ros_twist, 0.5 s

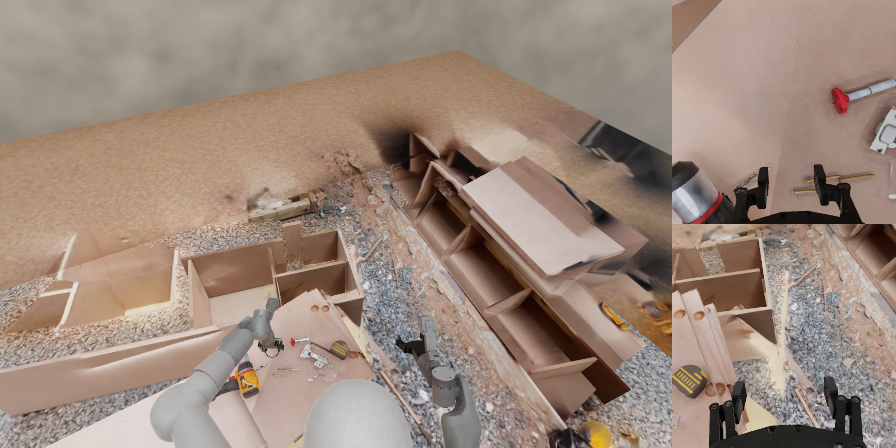R 462 -226 304, 81 11 -58, 13 -99 0, 70. L 510 265 121, 15 -2 -99, -4 -100 1, 43. Camera -66 48 1403, 69 -2 -72, 0 -100 2

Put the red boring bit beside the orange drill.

right_twist: {linear: {x: 0.000, y: 0.000, z: 0.000}, angular: {x: 0.00, y: 0.00, z: 0.00}}
right_gripper: {position: 0.070}
left_twist: {linear: {x: 0.026, y: -0.033, z: 0.022}, angular: {x: -0.06, y: -0.09, z: 0.68}}
left_gripper: {position: 0.044}
